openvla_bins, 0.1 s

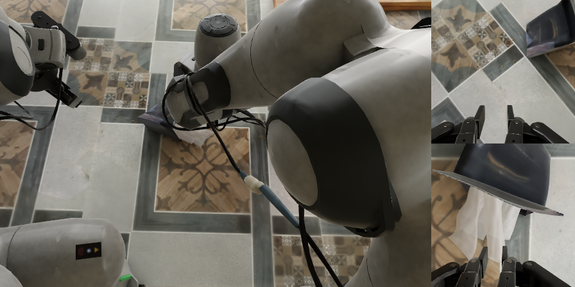R -12 -65 919, -5 42 91, 0 -91 42, 23. L -325 -102 761, 10 26 96, 76 60 -24, 33. Camera 862, 3 -41 -91

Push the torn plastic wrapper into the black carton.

125 127 129 128 128 128 0 128 128 128 128 128 128 91
